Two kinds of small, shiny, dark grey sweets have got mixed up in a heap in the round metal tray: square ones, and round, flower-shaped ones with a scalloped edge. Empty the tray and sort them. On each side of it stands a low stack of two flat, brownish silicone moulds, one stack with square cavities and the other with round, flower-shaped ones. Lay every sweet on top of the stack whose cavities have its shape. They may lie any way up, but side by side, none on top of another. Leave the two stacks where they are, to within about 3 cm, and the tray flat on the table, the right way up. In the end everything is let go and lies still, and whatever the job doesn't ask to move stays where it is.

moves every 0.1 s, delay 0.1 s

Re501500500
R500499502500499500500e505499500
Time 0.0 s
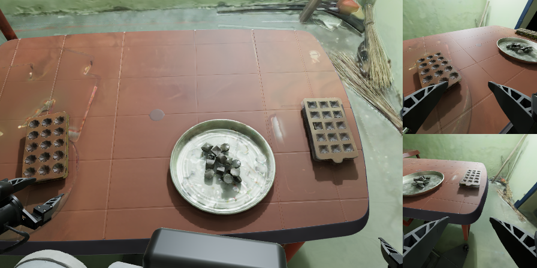C559 R609687300479558578597501526083e567663197 L409688327539559570588499452083e425662215

R501497504500497499500e510497500
R502496506500496499500e516495500
R501495508499495499500e520493501
R501494510499494498500e524491501
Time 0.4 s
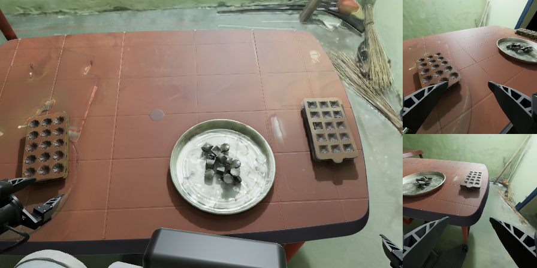C559 R609685302475559577595500531083e573661198 L409688327539559570588499452083e425662215

R501493512499493498500e528488502
R501492513498492498500e531486504
R500492515498491497500e534483506
R498491517498491497500e536480508
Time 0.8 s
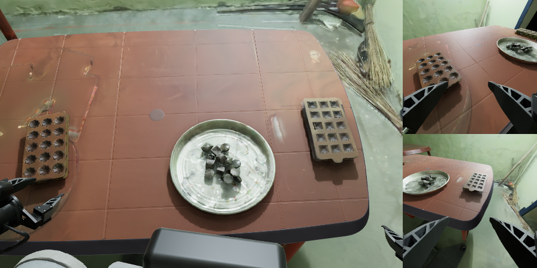C559 R610681308469561573591497542083e585656199 L409688327539559570588499452083e425662215

R497492517497490497500e537477511
R496492518496489497500e539473515
R495492520495489497500e539470519
R493492520494489497500e538467523
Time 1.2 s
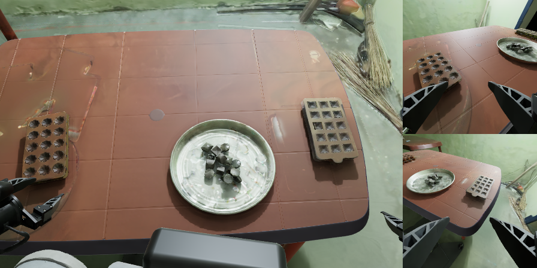C559 R608677316460565565583496555083e601645205 L409688327539559570588499452083e425662215

R491493520494489497500e536464526
R489494521493488496500e533462530
R488495522493488496500e530460535
R487495523493489495500e526457539
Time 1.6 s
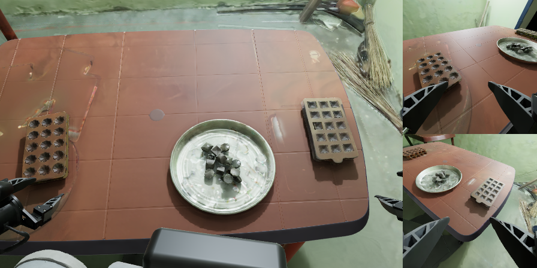C559 R603673326453572551572498569083e615629217 L409688327539559570588499452083e425662215

R485498522491490495500e521456542
R482499522491490494500e515456546
R481500522491491493500e509456548
R479501522491491493500e503458551
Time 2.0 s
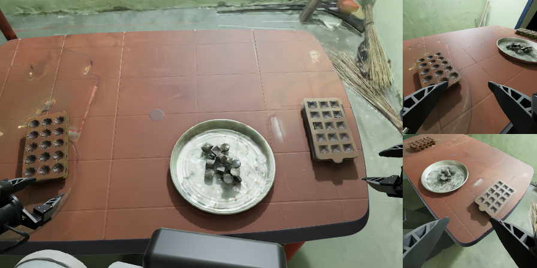C559 R596671335453581535561501579083e622611236 L409688327539559570588499452083e425662215

R477503522491491493500e496459553
R478503522492491492500e490459553
R475504522493492492500e483462554
R473506521493493491500e477466553
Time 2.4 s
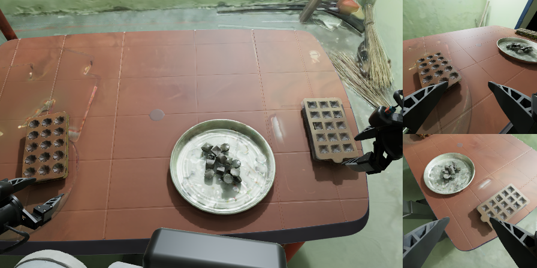C559 R585671345458588519551506586083e619595258 L409688327539559570588499452083e425662215

R472508520493493490500e471470552
R470509520494493490500e466473551
R469510518495493490500e461477547
R467511517495493490500e458481544
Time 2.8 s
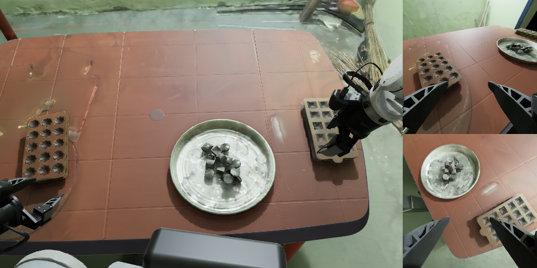C559 R572674354468595507543507590083e606583278 L409688327539559570588499452083e425662215

R466512516496493491500e454485540
R465512515498493491500e453488536
R465513513498493491500e452491531
R463513511499494491500e451495527
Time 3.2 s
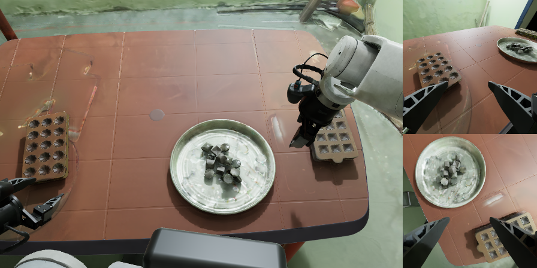C559 R556678360480598500534507594083e587578294 L409688327539559570588499452083e425662215

R463514509500494492500e452497523
R463513507500493493500e453500519
R465513506500493493500e455502515
R466513504501494494500e457503512
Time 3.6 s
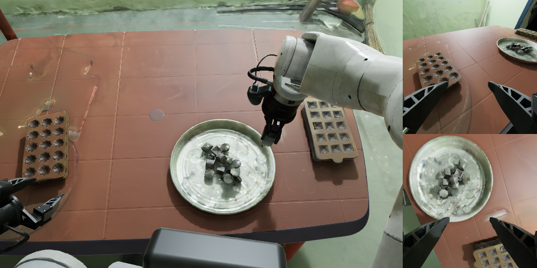C559 R540684364490599498525504597083e568577303 L409688327539559570588499452083e425662215

R468513502501495495500e461504508
R471511501501495495500e465505506
R473510500501495496500e468505504
R476509499501496496500e472505502
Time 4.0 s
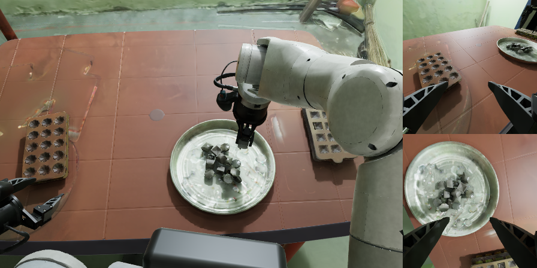C559 R527688364496600499518502598083e554578306 L409688327539559570588499452083e425662215

R480508499501496497500e477505501
R484507499501497498500e482504501
R489505500e488503500
R494503500e493502500
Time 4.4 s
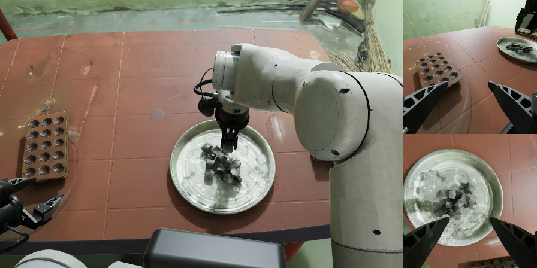C559 R520691364499600500514500599083e546579306 L409688327539559570588499452083e425662215

R499501501e497501500
hold
hold
hold
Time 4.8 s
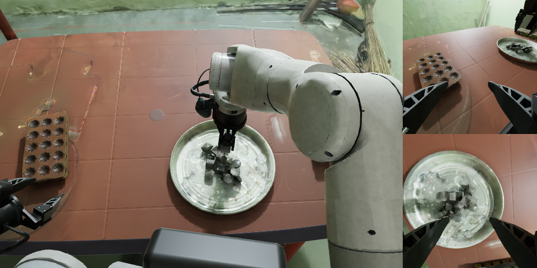C559 R519691364500600500515500599083e544580307 L409688327539559570588499452083e425662215

hold
R493504501500505500460
R486508502500510500460
R478512503500519500471
R475514504500527500490
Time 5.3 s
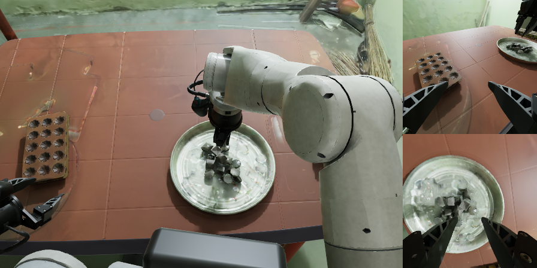C559 R515694365500600500531500595043e542585308 L409688327539559570588499452083e425662215

R473519503500528500500e493529508
R474523503500527500500
R482526500499514501500
R493527499
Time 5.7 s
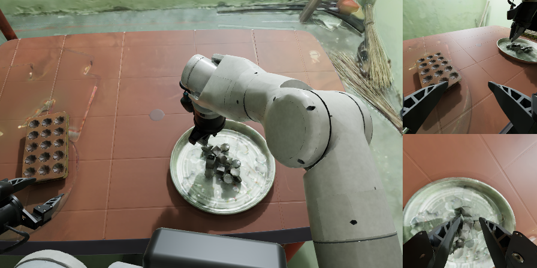C559 R505702366500600500561500579041e539595311 L409688327539559570588499452083e425662215

R500521500
R501515500
R500509501e492504499
R501507500e492502498
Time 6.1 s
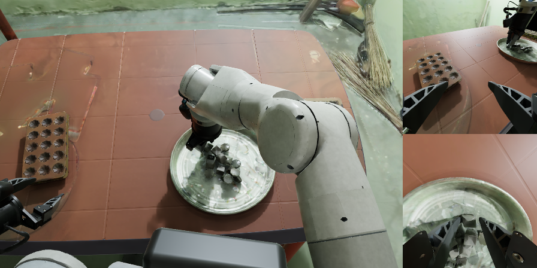C559 R505709366499600500561500579041e538600311 L409688327539559570588499452083e425662215

R502503500500500499460
R501501501500500500460
R500500499500500500474
R500500499500500500476
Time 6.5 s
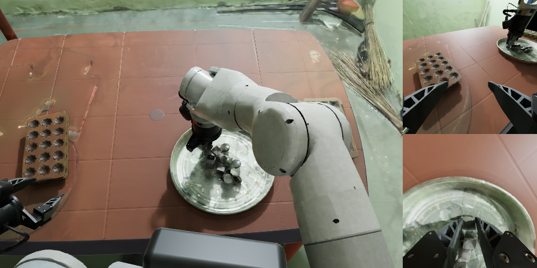C559 R505710367500600500561500579025e536601311 L409688327539559570588499452083e425662215

R500500499500500500476
R500500499500500500476
hold
hold
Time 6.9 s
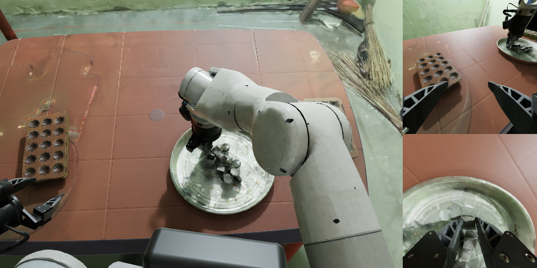C559 R505710366500600500561499579025e536600311 L409688327539559570588499452083e425662215

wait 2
R500493500
R500485500
R502469501
R504458501
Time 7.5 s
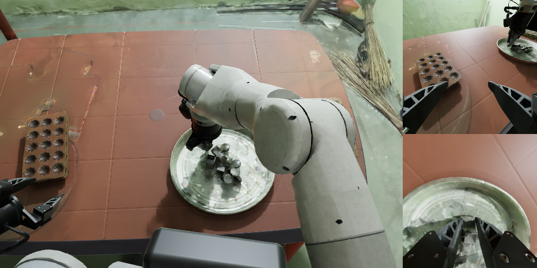C559 R506704366500600500561500579025e538595310 L409688327539559570588499452083e425662215

R527460502500494500490
R549469500500489500490
R565485499500487499490
R568497497500484499490
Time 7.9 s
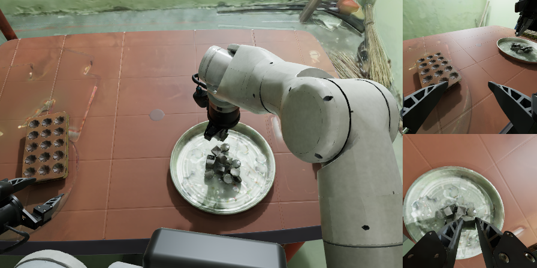C559 R522692366499600501549500587025e547583308 L409688327539559570588499452083e425662215

R571503495500483499490
R570503496500482499490
R570502497499482499490
R571502497499482499490
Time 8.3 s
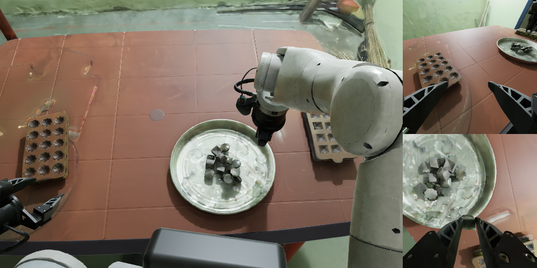C559 R550693364499600500523500597025e560578305 L409688327539559570588499452083e425662215

R571502497500483499490
R569503496500485500490
R560502497499489500490
R552502499500493499490
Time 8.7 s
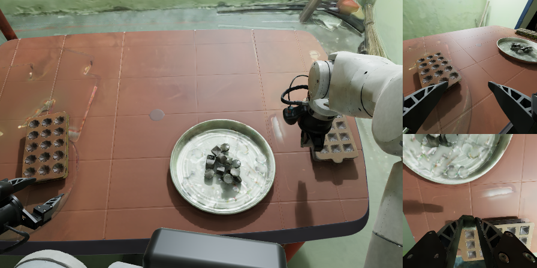C559 R576694362499600500500500600025e570578303 L409688327539559570588499452083e425662215

R535502500500495499490
R525501500
R512500500
R506500500
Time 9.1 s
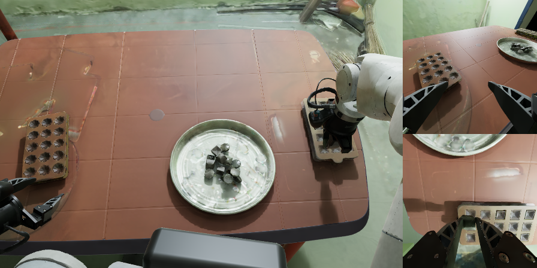C559 R587695362499600500495500600024e575580302 L409688327539559570588499452083e425662215

hold
hold
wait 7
R501505503
R501510507
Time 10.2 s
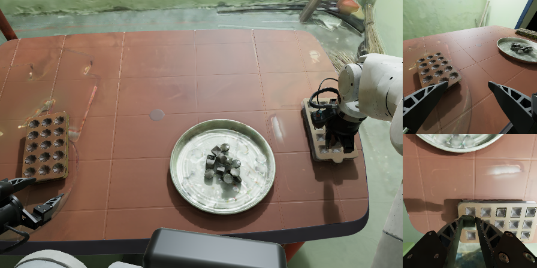C559 R587695362500600500495500600024e575581303 L409688327539559570588499452083e425662215

R500512504
R498512502
R498509501
R498507501
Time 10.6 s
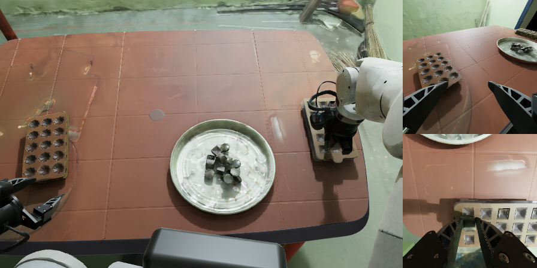C559 R588700363500600499495501600024e575584304 L409688327539559570588499452083e425662215

R498503502501499500516
R498501502501499500516
R498500501500500500513
hold
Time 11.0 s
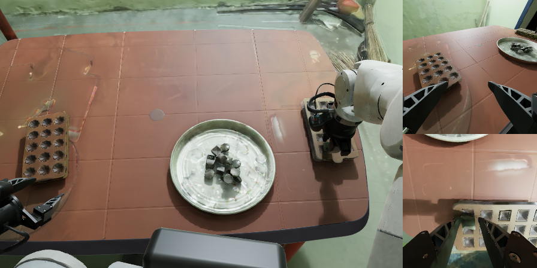C559 R588701363500600500495500600039e575585305 L409688327539559570588499452083e425662215

hold
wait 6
R500495500
R500490500
R500482500
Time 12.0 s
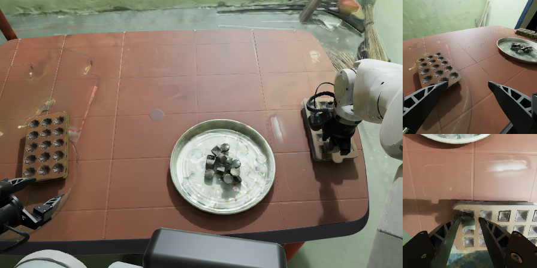C559 R587699364500600500495500600039e575584304 L409688327539559570588499452083e425662215

R500477500
R501480500
R502486500
R501494499
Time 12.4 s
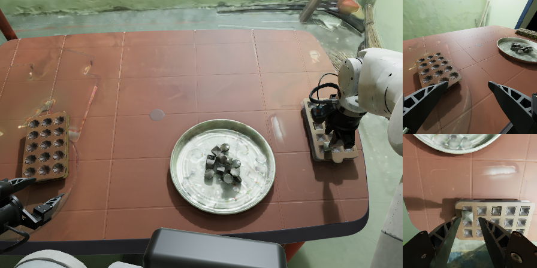C559 R587691364500600500495500600039e575580302 L409688327539559570588499452083e425662215

R501498499
hold
hold
hold
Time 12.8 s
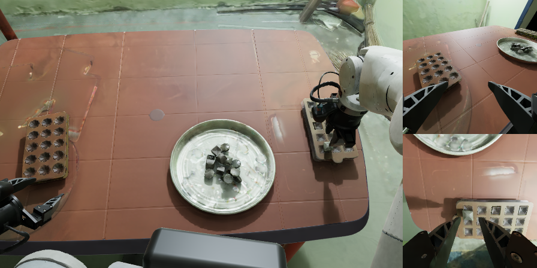C559 R587691363500600500495500600039e575579302 L409688327539559570588499452083e424662215

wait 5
L500499501e499500500
L501498503500501501500e496499501
L501495506501503502500e490497503
L503492510502505502500e485496505
L504491512502506503500e481494507
L505490514501507503500e477492509
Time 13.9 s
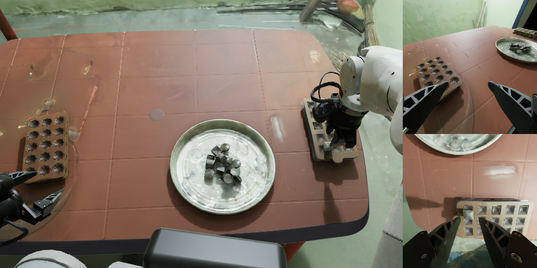C559 R587691363500600500495500600039e575579302 L410684331542559569584503447083e419660218

L506488516501509504500e474490512
L508486519502510505500e471488514
L511485521502511505500e470485516
L514485520502512505500e468482519
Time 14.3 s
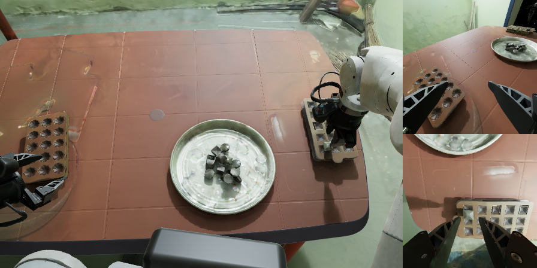C559 R587691363500600500495500600039e575579302 L414678339548560564575510435083e407655224

L516484521502513506500e468479521
L518485521501513506500e467475525
L521485521500514506500e468472529
L524487520500515507500e470469532
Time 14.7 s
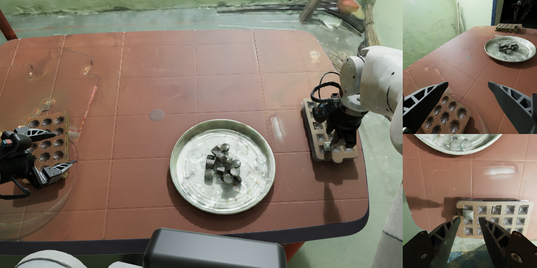C559 R587691363500600500495500600039e575579302 L423671348554563556560517422083e394645234

L527487520500515507500e472466535
L530489518499515507500e476463538
L532491516498515508500e480461541
L534493514498515508500e485459543
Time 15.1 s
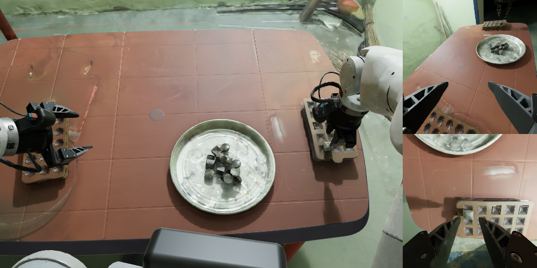C559 R587691363500600500495500600039e575579302 L436665355558569542539523410083e385629250

L535495513498515508500e490457544
L536498510497515508500e496456546
L537500508496514509500e502455547
L537502506496514509500e509456547
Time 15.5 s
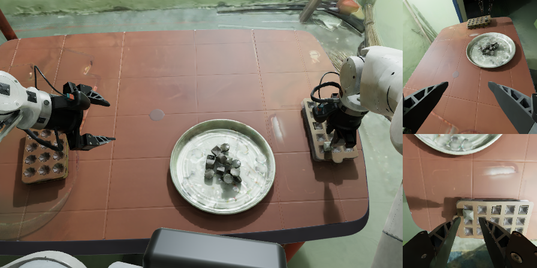C559 R587691363500600500495500600039e575579302 L451663359557578527515522404083e383611269

L537505504496514509500e515456546
L534506504497512510500e521456543
L535508501497512510500e527458542
L533510499497511511500e532461540
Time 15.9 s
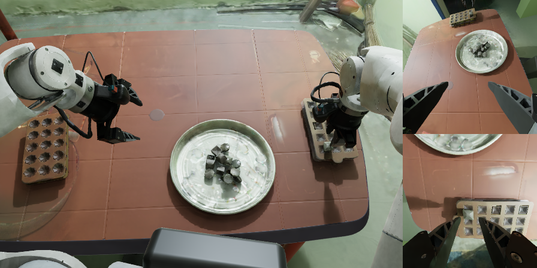C559 R587691363500600500495500600039e575579302 L468666360550586512493518402083e392593288

L531512498497510511500e537464537
L530514496497510511500e541467534
L528516495498510511500e545471531
L527516495498509510500e547474527
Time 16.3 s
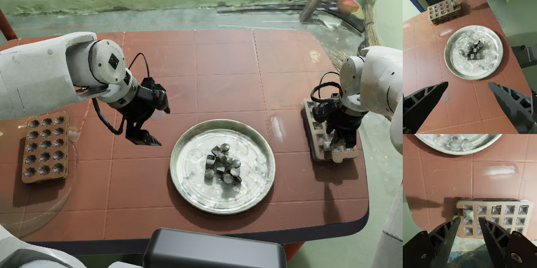C559 R587691363500600500495500600039e575579302 L481671358537593503475512404083e409579302

L525517494498508510500e549478523
L523518495499508510500e550482519
L522518494500508510500e550485515
L519517494501507509500e549488512
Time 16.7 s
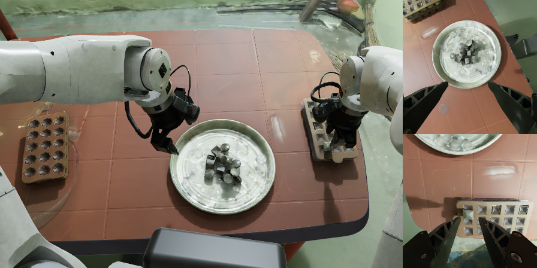C559 R587691363500600500495500600039e575579302 L492678355523597498462506408083e430571310

L518517493501506509500e547491508
L516516494501506508500e545494506
L515515494501506507500e543496503
L512514495501505507500e539498501
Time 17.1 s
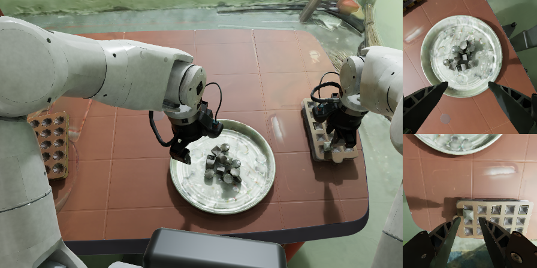C559 R587691363500600500495500600039e575579302 L499685351511599498453503412083e448567312

L512514495501505506500e536500500
L510512496501504505500e531501499
L508510496501503505500e527501498
L507509497502503504500e522502498
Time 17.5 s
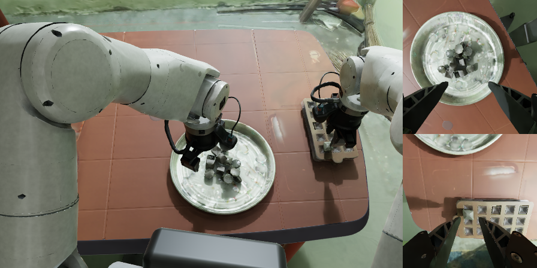C559 R587691363500600500495500600039e575579302 L503690349503600499448500415083e462567312

L506507498501503503500e517502498
L503505498e512501498
L502503499e507501499
Le503500499
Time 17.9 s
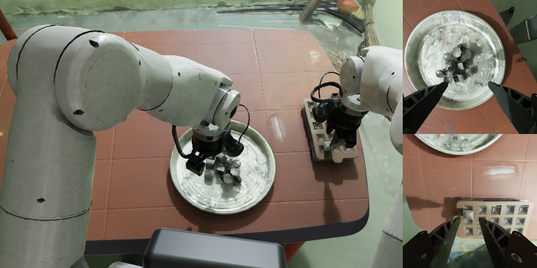C559 R587691363500600500495500600039e575579302 L505692348500600499446500416083e468568311

hold
hold
hold
hold
L505502499501510500460
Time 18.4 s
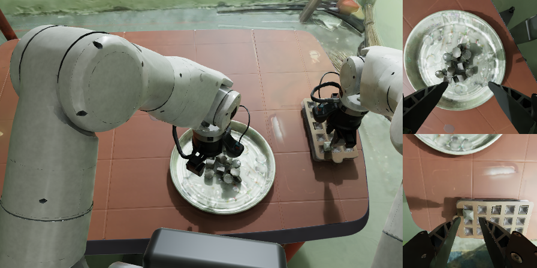C559 R587691363500600500495500600039e575579302 L505692348500600499446500416083e469568310

L509504497501520500460
L510505495500526501472
L511505494500529500491
L510505494500530500500
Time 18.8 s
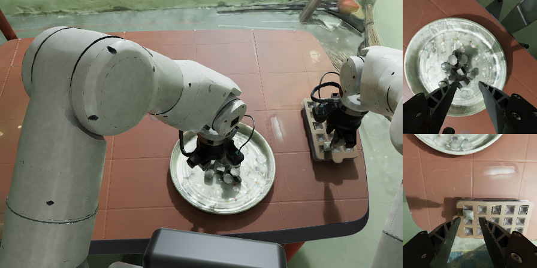C559 R587691363500600500495500600039e575579302 L509694347500600500419500441041e472568310

L509504495500530500500
L509504495499529500500
L508504496500529500500e499506504
L508505496500529500500e497506505
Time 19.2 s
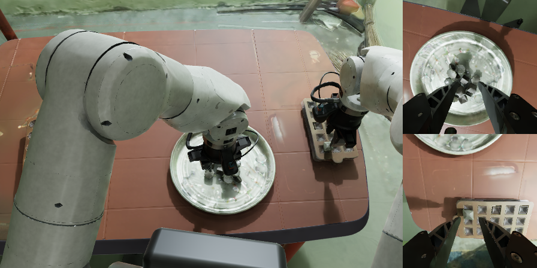C559 R587691363500600500495500600039e575579302 L512695345500600501402500482041e474569310

L510504494499529500500
L510504495500529500500
L510505495500529500500
L510507495499529500500e497510508
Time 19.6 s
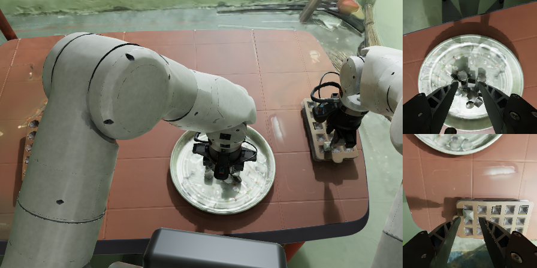C559 R587691363500600500495500600039e575579302 L516697343500600500403500526041e475572311

L510509495500530500500e495512510
L508514496500519499500
L506519496499509499500
L503517499499504500500
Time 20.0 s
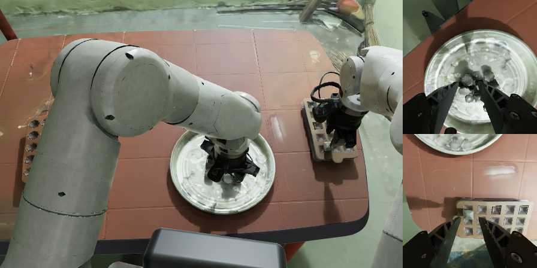C559 R587691363500600500495500600039e575579302 L519702341500600500416500554041e475576314

L500513500
L500508501e494509507
L500507500e493508507
L501504500500500499460
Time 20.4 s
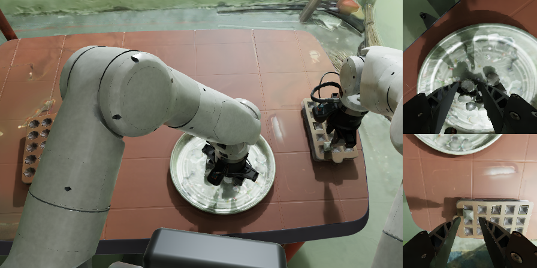C559 R587691363500600500495500600039e575579302 L519707341500600499416500554041e475580316

L501501500501500499460
L501500500501500500475
L501500499500500500476
L501500499500500500476
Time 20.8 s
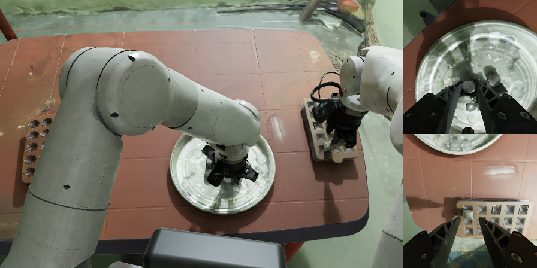C559 R587691363500600500495500600039e574579302 L519707341500600500416500554025e474580317

L500500500500500500476
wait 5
R494500500 L500492500
R487501499 L500484500
R471501499 L495470501
R461502498500501501500 L489461500
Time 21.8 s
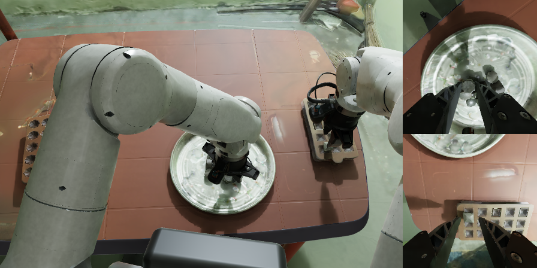C559 R583691363501600500496500600039e572578302 L518700341500600500416500554025e470576315

R448503498500503501500 L466470502500491500490
R441504497500505500500 L445484501500482500490
R435504496500505500500 L436496500499475501490
R435504495500506500500 L441501499499471500490
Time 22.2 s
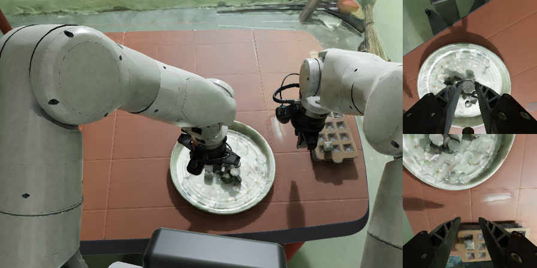C559 R560693363500600500503500600039e563577304 L500692343501600500406501533025e459567312

R436503495500506501500 L446502499500470501490
R437504495500506501500 L449501499500471501490
R447505496500504500500 L453501500500471500490
R454504497500502500500 L454502501500470501490
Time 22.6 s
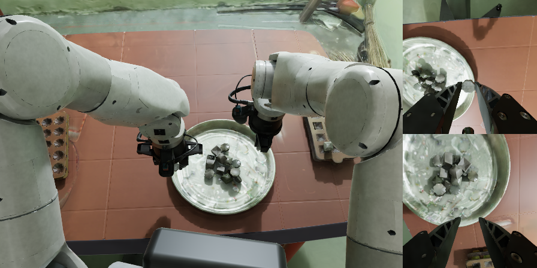C559 R536694361500600500512500599039e553577305 L479693344501600500401501489025e447564309

R469502499 L457501500500471501490
R478501499 L458501500500471500490
R490501500 L458501500500471500490
R495501500 L458501501500470500490
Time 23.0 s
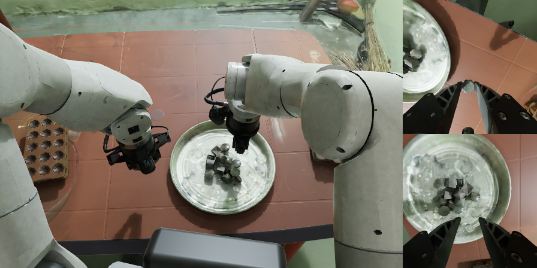C559 R527695361500600500513500599039e548579306 L462693344500600500415500448025e437563306

L458501501500470500490
L458501501500471500490
Re506502501 L457500502500471501490
Re506502501 L456500503500470501490
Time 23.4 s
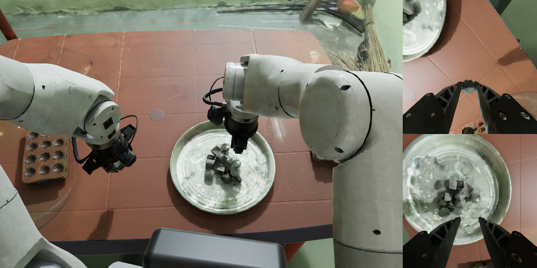C559 R527695361501600500513500599039e548579306 L444694345500600500445500416025e428563303

L454500503500470500490
L452500503500470500490
L448500504501470501490
L444500504501470501490
